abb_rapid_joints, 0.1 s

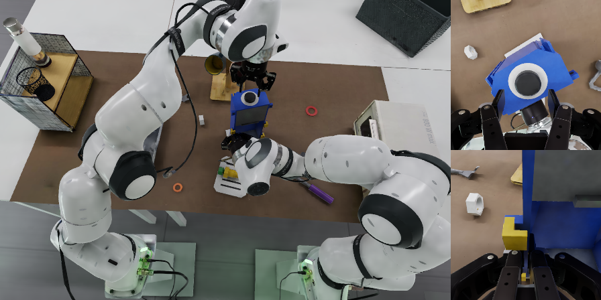R joints -8 10 52 -137 -126 145 139, 475 0 82, 82 26 -50, 30 -95 1, 7. L joints -27 29 -25 -58 10 83 -31, 514 -47 316, -2 1 -100, -24 -97 0, 58. Camera -40 12 1045, 41 1 -91, 6 -100 1
T_ROB_R: MoveAbsJ [-8.0,10.1,51.9,-136.8,-125.7,145.2,138.5], vmax, fine, tool0;
T_ROB_R: g_MoveTo 6.5;
T_ROB_L: MoveAbsJ [-27.2,29.1,-24.7,-57.5,10.1,82.9,-31.3], vmax, fine, tool0;
T_ROB_L: g_MoveTo 57.8;

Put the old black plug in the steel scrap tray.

T_ROB_R: g_MoveTo 0.5;
T_ROB_L: MoveAbsJ [-27.0,31.5,-24.9,-56.0,9.4,81.9,-28.7], vmax, fine, tool0;
T_ROB_L: g_MoveTo 57.7;
